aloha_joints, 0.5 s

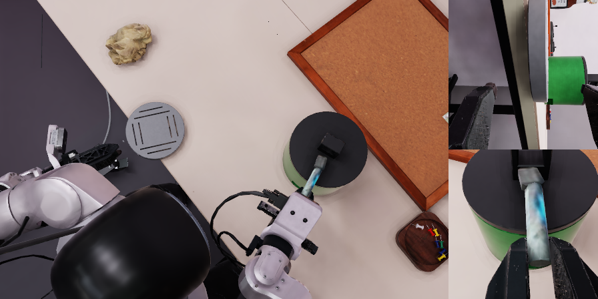R joints -29 -24 13 -52 101 70 -82, 262 -48 131, 82 32 -48, 36 -93 0, 13. L joints 53 27 4 9 -96 20 -67, 55 238 9, 98 -17 -13, 11 -9 99, 51. Camera 97 -49 931, 13 17 -98, 79 -61 0
[0.928, 0.470, 0.071, 0.153, -1.676, 0.347, -1.162, 0.63, -0.499, -0.422, 0.219, -0.901, 1.761, 1.220, -1.423, 0.16]

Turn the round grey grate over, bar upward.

[0.768, 0.468, 0.047, 0.267, -1.704, 0.415, -1.220, 0.61, -0.499, -0.422, 0.219, -0.901, 1.761, 1.219, -1.423, 0.00]
